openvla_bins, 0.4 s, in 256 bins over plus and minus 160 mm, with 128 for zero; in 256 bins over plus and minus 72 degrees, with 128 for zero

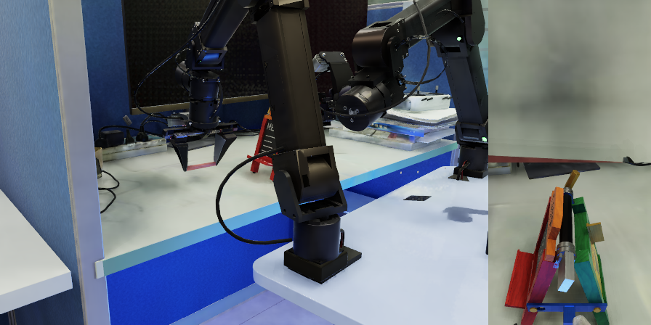R 143 -93 782, -48 13 87, 85 -14 50, 26. L -94 0 856, -12 91 41, 83 -14 54, 73. Camera 267, 0 -97 -26

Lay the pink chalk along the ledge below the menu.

128 128 128 128 128 128 76 161 118 131 149 187 139 92
